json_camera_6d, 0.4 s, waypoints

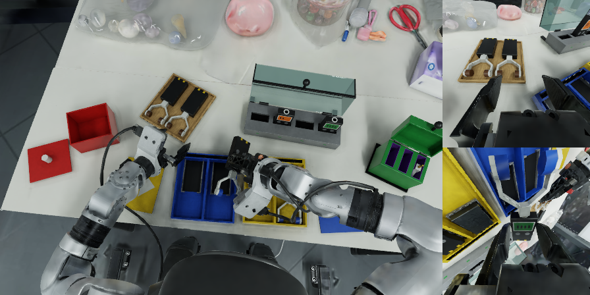R 38 34 623, -49 -16 86, -75 -43 -51, 40. L -111 -21 701, 49 -55 68, 85 48 -22, 67. Camera 692, 0 -35 -94
{"right": {"position": [0.038, 0.034, 0.623], "rotation": [-0.450, 0.889, -0.090, -0.746, -0.429, -0.509], "gripper": 0.040}, "left": {"position": [-0.111, -0.021, 0.701], "rotation": [0.200, -0.682, -0.704, 0.850, 0.477, -0.221], "gripper": 0.067}}

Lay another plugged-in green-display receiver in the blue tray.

{"right": {"position": [0.022, 0.058, 0.639], "rotation": [-0.272, 0.961, -0.046, -0.929, -0.274, -0.250], "gripper": 0.029}, "left": {"position": [-0.117, -0.020, 0.703], "rotation": [0.216, -0.665, -0.715, 0.856, 0.481, -0.189], "gripper": 0.068}}
